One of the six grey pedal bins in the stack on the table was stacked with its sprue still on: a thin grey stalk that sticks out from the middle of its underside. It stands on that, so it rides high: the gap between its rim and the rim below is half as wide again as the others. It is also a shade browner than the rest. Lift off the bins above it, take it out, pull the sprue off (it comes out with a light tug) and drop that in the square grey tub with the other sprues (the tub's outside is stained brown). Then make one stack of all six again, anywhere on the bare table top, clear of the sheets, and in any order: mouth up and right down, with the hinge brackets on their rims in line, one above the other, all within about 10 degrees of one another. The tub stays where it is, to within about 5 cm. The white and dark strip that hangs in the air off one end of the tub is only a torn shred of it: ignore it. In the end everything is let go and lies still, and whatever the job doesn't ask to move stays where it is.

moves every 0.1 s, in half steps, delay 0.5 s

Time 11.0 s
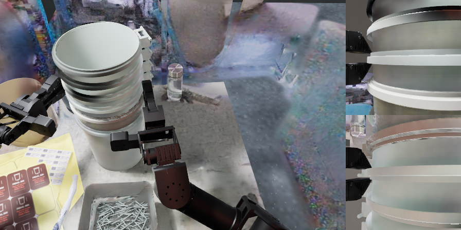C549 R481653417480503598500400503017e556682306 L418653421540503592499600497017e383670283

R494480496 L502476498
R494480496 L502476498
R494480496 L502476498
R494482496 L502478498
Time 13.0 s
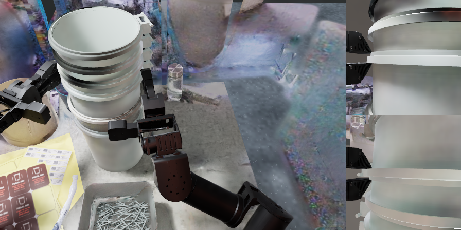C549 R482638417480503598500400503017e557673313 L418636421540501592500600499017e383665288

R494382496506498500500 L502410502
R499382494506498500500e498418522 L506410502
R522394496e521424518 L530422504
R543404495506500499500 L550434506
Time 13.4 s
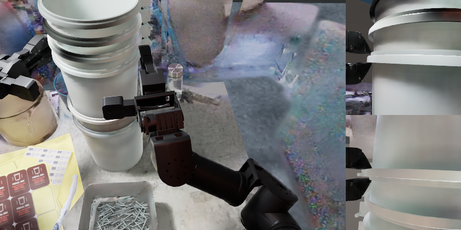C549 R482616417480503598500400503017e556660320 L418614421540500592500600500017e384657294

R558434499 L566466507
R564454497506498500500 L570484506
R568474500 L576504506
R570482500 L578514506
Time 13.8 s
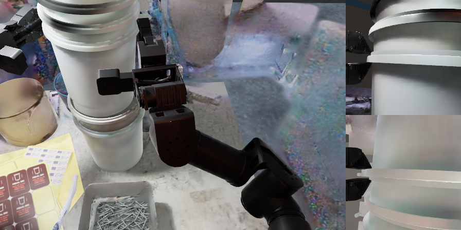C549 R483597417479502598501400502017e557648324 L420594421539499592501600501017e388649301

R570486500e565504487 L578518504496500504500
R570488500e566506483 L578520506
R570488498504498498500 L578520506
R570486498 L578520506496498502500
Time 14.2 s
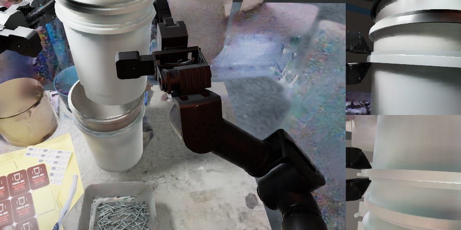C549 R496590418479502598500400502017e567643324 L433587422539498592502600501017e393646306

R570486500 L578518506
R570486500 L578518506
R570486498 L578518504
R570484498 L578516504
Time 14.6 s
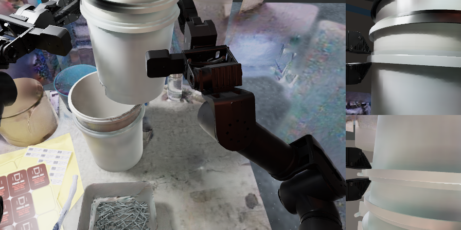C549 R511590419478502598500400502017e579645321 L447587422539499592501600501017e399648310

R570486498506498500500 L578516504
R570486498 L578516504
R570490498 L578522504
R570494498 L576526504498498504500
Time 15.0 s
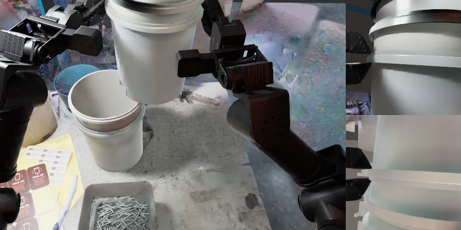C549 R525590420478503597500400503017e589647316 L462587423538499593502600500017e407649314

R568504500504498500500 L576534506
R568508500 L576538506
R564518499 L570548506
R558526499 L566558507
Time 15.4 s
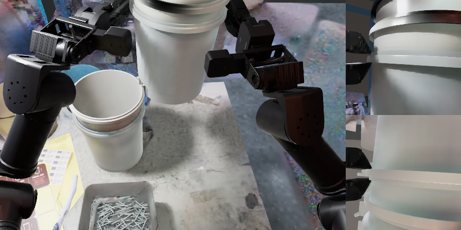C549 R540591421477502597500400502017e599648310 L476588423538499592502600500017e415649318

R552536500 L560568507
R548540500502498498500 L556572505e514518499
R542546499 L550578504e506520497
R536550497e519524461 L544580504498498504500
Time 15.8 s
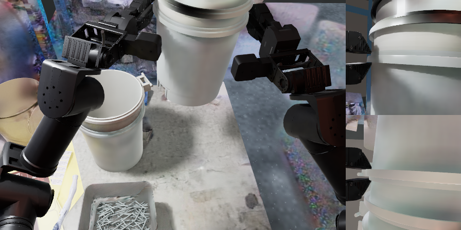C549 R554595422477501597501400501017e607650302 L490591424537498593502600501017e423650320

R528554496e515526463 L538584503
R526556496502496500500 L534588503
R522556496 L530588502e501528490
R522556498 L530586500e499524492
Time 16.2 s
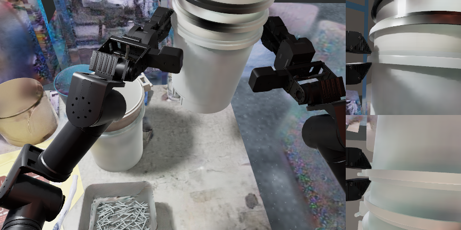C549 R564605423476502597500400502017e613654294 L501602425537499593502600501017e427654319

R518556497 L526586500498498506500
R516558497 L526588500
R514558495 L524590500
R512558495 L522590500
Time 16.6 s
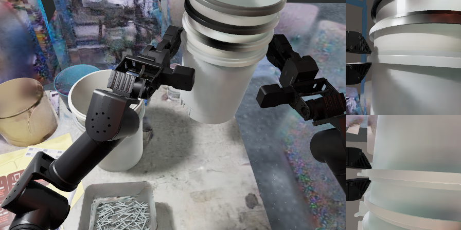C549 R571618423475502597500400502017e616658287 L507615425537499593502600501017e429660318

R508558497 L518592501
R506558497 L514590501e497524488
R504558496 L512590499e495522488
R500560496 L508592501
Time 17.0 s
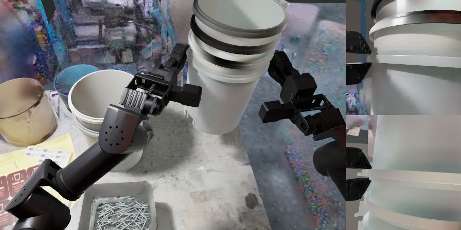C549 R575632423475502597500400502017e618660282 L511629425536499593501600501017e429665316

R496560496 L504594500
R494562498e489528491 L502594500
R492560497e487530493 L500592500
R492560497 L500592500
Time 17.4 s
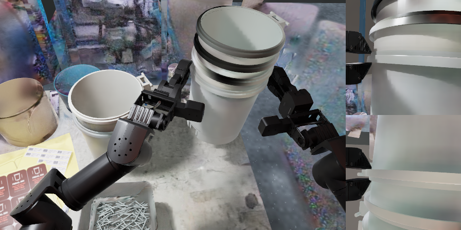C549 R578647423476501597500400502017e619663278 L514643425536499593502600501017e429671313

R492554497 L500586500
R492548497 L498580498e497514490
R492532497 L500564498e497508494
R492520497 L500552498
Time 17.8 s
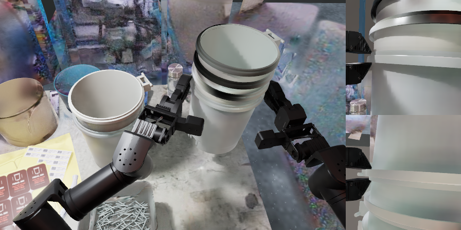C549 R578662423476502597500400502017e617667276 L515658425536499593502600500017e429676310

R492512497 L500544498
R492512497 L500542498
R494508498 L500538498
R494500500 L500532498
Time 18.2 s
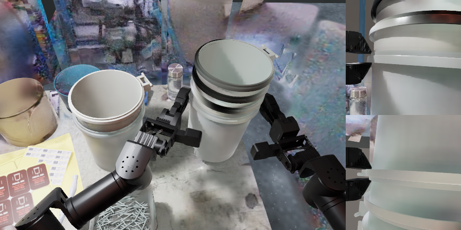C549 R578674423476502597500400502017e615671275 L515671425536500593502600500017e429680307

R494498500 L502528498
R494498500 L502528498e498496502
R494498500 L502528498e498496504
R494500500 L500528498
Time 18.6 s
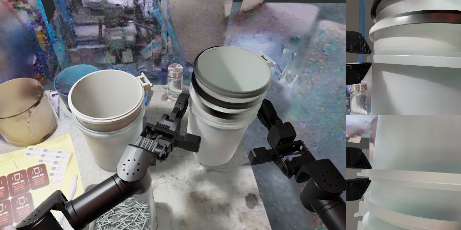C549 R578679423475502597500400502017e614673275 L515676425536500593501600500017e429681306

R492498499 L498526498
R492498499 L500526498
R494498498 L500526498
R494498498 L500524496
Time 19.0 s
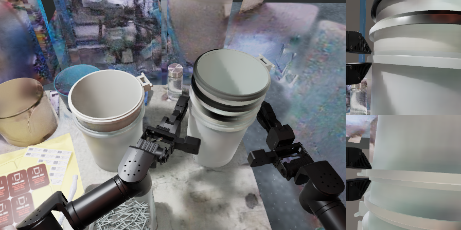C549 R578681423475502597500400502017e613674275 L515678425536499593502600500017e429681306

R494498498 L500524496
R494498498 L500524496
R494498498 L500522496
R494498498 L500522496
R496498498 L500526496
L500528496
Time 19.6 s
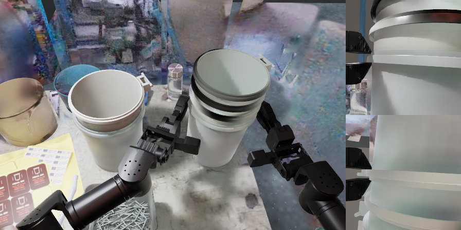C549 R578681423475501597500400501017e613674276 L515678425536498593502600501017e428681307

L500530496
R500498500 L500532496
R502500500502500500514 L500530496496500504516
R502500500502500500514 L502530494496500504515
R504502502500500500511 L504526494496500502512
R506506502498500500505 L504524494498502502505e496494504
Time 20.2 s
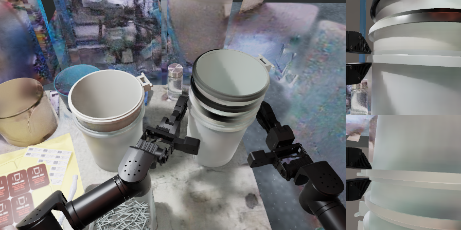C549 R578681423475500597500400500017e613674275 L514678426535498594502600501017e428681306

R506504502 L504522494e496494504
R504502500 L502522496498500506500
L502522496496500504500
L502520496
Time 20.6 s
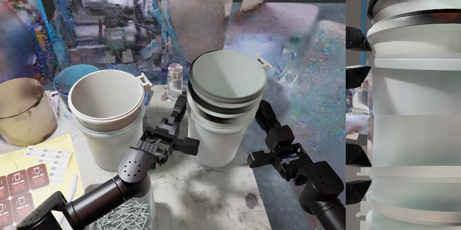C549 R577680423474499596500400499029e613674275 L514680426535498594502600501029e428681306

L502518496
L502518496
L502516496
L502512498
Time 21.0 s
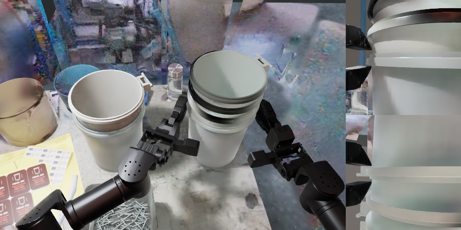C549 R577680423474500596500400500030e613674276 L514680426535498594502600501030e428680307

L500508498
L500506498
hold
hold
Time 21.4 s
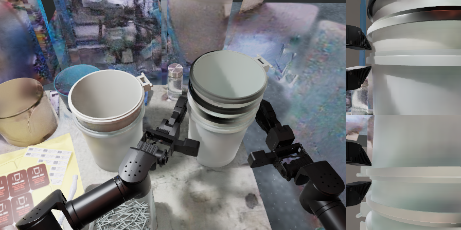C549 R577681423474500596500400500030e613674276 L514681425535499594501600501030e428680307

hold
hold
R517500487 L481498488
R534500475 L462496479
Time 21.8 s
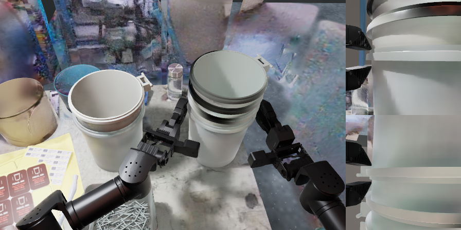C549 R578681423474500596500400500030e614673275 L514682425535500593501600500030e427681306

R547500462 L446492469
R548498452 L437490467
R525500442 L443488459497498492500
R503502438 L449488456491500485500
R475510440 L461484457486502477500
R462512445 L467484461482502470500
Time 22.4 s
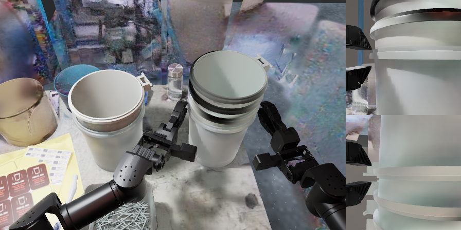C549 R583680418474499596501400500030e617670271 L510683420537501593501600499031e421682303

R452512444 L469482461481502468500
R454510444 L467484463480500470500
R452508446 L467484463482500470500
R452508448 L467486463481502468500
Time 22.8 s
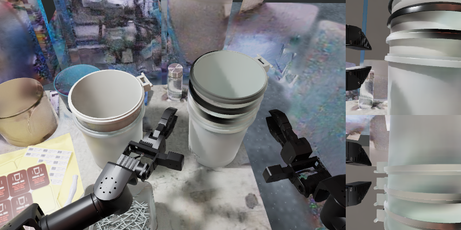C549 R585679407474499597500400499030e623664262 L503682410540504592511599491031e411685297

R448504452e496512472 L463486465481502468500
R445504455500496500500e494516475 L463484467482502470500
R443500461 L459486466482502470500
R442498469500496500500 L456488468482500470500e489522445
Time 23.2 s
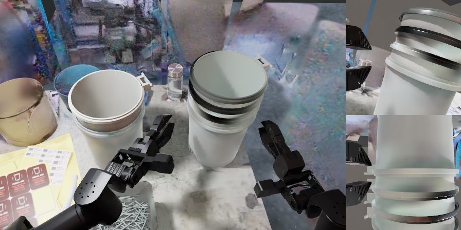C549 R575680396474500597500400500030e625662255 L500680400544509589532591475031e406688289

R434496472500492502500 L450488472482500470505e491522441
R436494479500492502500 L450490470481502468505
R435490485500492500505 L444490473481502468505
R433488488500492500505 L442492475482502470500
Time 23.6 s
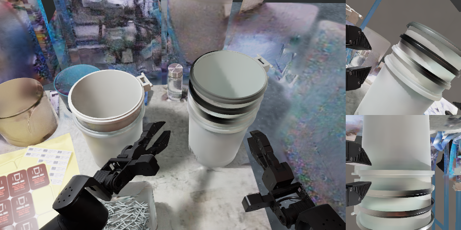C549 R564680387472499596500400499030e624664251 L495678391551511585550577460031e402692279

R432484496502492502505 L438494479482500470500
R430484502502492502500 L436494479482500470500
R433484511 L433494480482500470500
R433482514502496502500 L431496480482502470500
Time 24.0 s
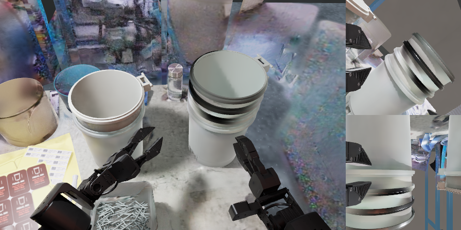C549 R551680382466500594500400500031e622668252 L489676382557511581564555447035e400696267

R434482521 L429496482483502468500
R438484527 L427498486483500468500e516512451
R439484533 L429500486482500472500
R439484535 L433500486484500475500
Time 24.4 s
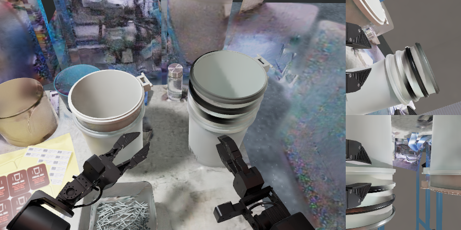C549 R537678382462501592499400500036e617675256 L479674376563508578572531439036e399698256

R443482537 L456504498491498487500
R443482539 L477508506
R444482542 L492504505
R446482544 L492504505
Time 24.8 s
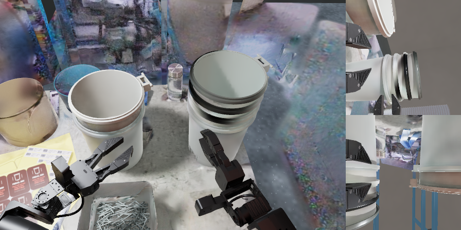C549 R524676387460500592500400500036e608684264 L467672370567501574574505433036e400699247

R448482546 L492504505
R450482548 L492504505
R450482548500498500505 L494502503
R450480548500498500505 L496500502
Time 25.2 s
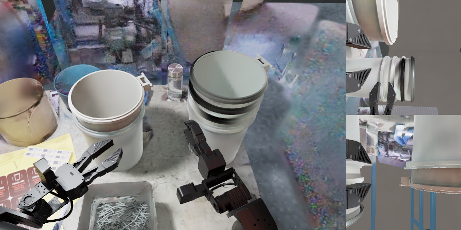C549 R512674394460500592500400500036e597690273 L463672370567500574574498433036e401700244

R471484530
R472488524
R469492530
R468488527
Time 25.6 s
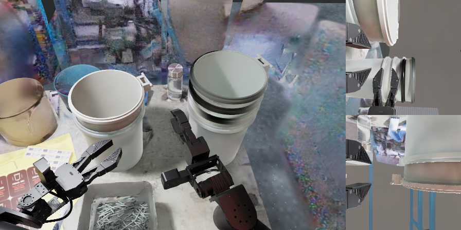C549 R502671404460500592500400500037e587692283 L462672370567500574574498433036e401700244

R483490517
R485492515
R483494515
R483494515
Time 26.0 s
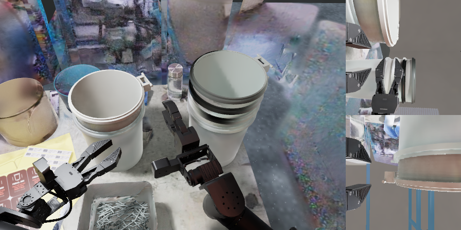C549 R495669410460500592500400500040e580691289 L462672370567501574574498433036e401700244

R487494513
R489494511
R487494509
R487496509
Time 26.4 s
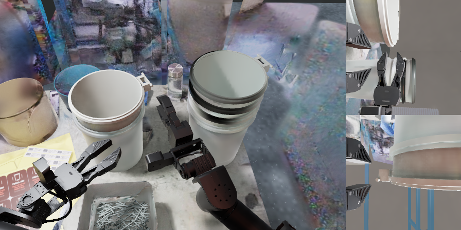C549 R492668414460500592500400500040e576690293 L462673370567501574574498433036e401700244

R487494509
R492496505
R496496502
hold
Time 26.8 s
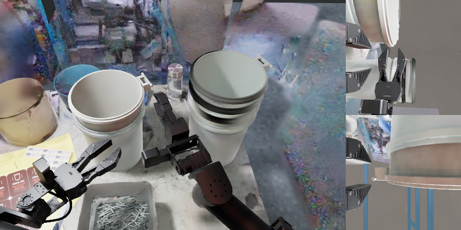C549 R490667416460500592500400500040e574690295 L462673370567501574574498433036e401700244

hold
hold
R482500521 L489506493
R467502539 L477512488
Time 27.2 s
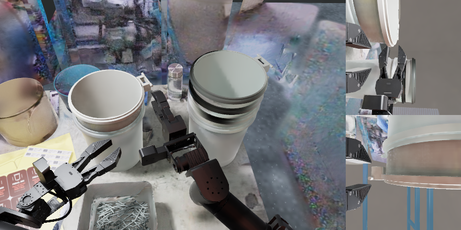C549 R488667417460500592500400500040e571689297 L462673370567501574574498433036e401700243

R464500551 L473518486498498498500
R469496558 L473520486
R482496543 L485512491
R490496525e494474526 L494506498
R495500512e503482516
R501498506
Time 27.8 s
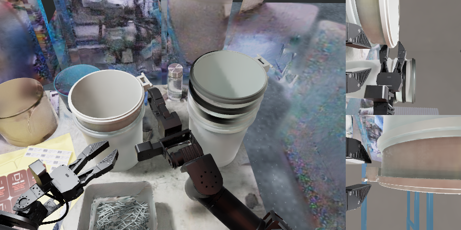C549 R483668423460500592500400500040e567687300 L458674368566500575575498434036e400699241

R504500502500502500460
R504502502500502500460
R504494500502500500469
R504486500502500500468e511486511
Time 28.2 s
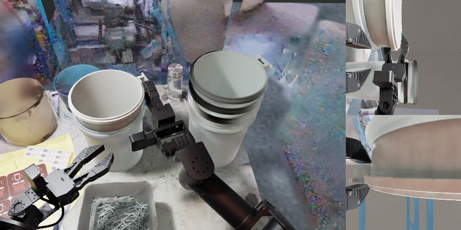C549 R480667429459500591501400500040e563683305 L456675367566501575575498434036e400699238

R502466502500502500468e513480517
R502450502
R500442500
R502460500
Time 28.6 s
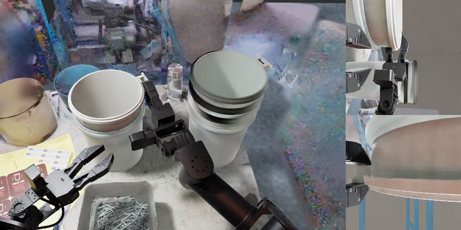C549 R480667430460500592500400500032e563682306 L456675367566500575575497434036e400699238

R504466500
R504468502
R502462502e511480513
R504466500e513480513
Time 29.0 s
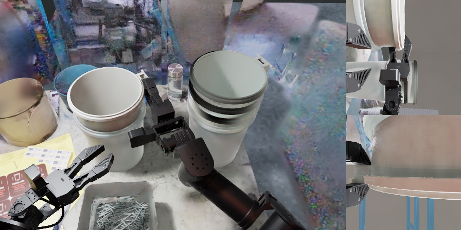C549 R480662430460502592499400501032e564679308 L456675367566500575575497434036e400699238

R500468498
R500472500
R500472500
R502472500
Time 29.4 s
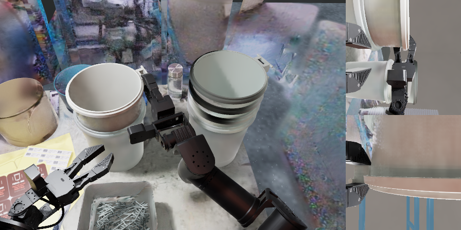C549 R480659430460502592500400502032e565678309 L456675367566500575575497434036e400699238

R502478500
R502484500
R504486500e508492505
R504486500e508492505
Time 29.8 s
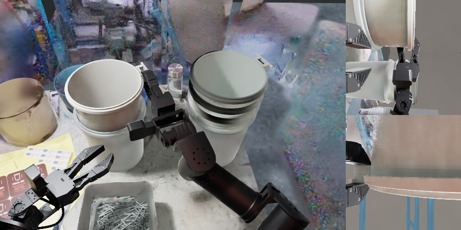C549 R480655430460501592499400501032e566676311 L456675367566500575575497434036e400699238

R502484500
R500486500
R500490500
R498492498
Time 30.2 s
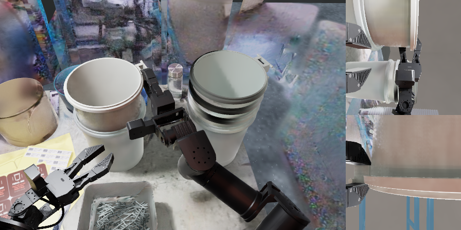C549 R480654430460501592500400501032e566675311 L456675367566500575575497434036e400699238

R498496500
hold
hold
hold
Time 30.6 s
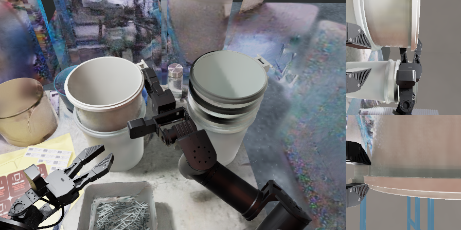C549 R480653430461501592500400501032e567674312 L456675367566500575575497434036e400699238

hold
hold
hold
R500470498
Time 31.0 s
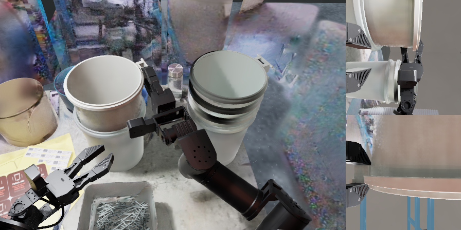C549 R480653430460500592500400500032e566673312 L456675367566500575575497434036e400699238

R498442496
R496402496
R500382498
R500370498
R500370498
R500374498e498430530
R502376500e498426528
R515408483
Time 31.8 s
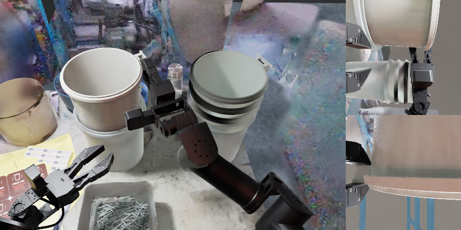C549 R480638429461502592499400501032e566667316 L456675367566500575575497434036e400699238

R531438466502500500490
R536468451500496500490
R543480445
R543492443496496502490
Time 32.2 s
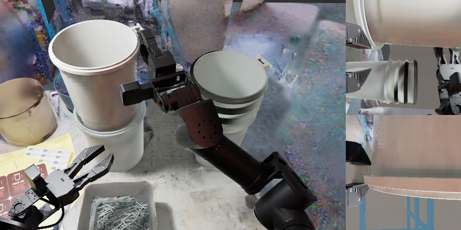C549 R479613429460501592500400501032e566657321 L456675367566500575575497434036e400699238

R537498443494492503490
R527496468498496504490
R524498474496498502490
R525502468494496501490
